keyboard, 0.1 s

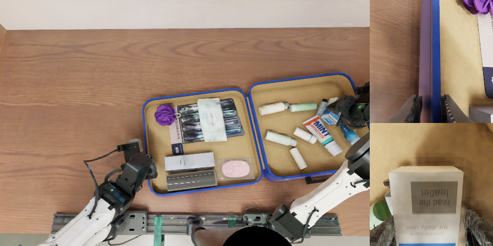R 521 877 356, -23 90 38, 78 40 -48, 53. L -142 870 189, 16 75 64, 94 -31 12, 15. Camera 914, -2 94 34, 100 2 0

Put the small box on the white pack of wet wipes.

R> x7 L> x7
